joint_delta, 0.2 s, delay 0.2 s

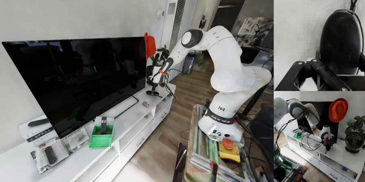R joints -47 52 11 -107 -25 163 -31, 515 -349 36, 6 -3 -100, -24 97 -4, 63. Camera 199 598 678, 41 -74 -53, -86 -50 3

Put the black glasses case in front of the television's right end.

R507516494510502506505460
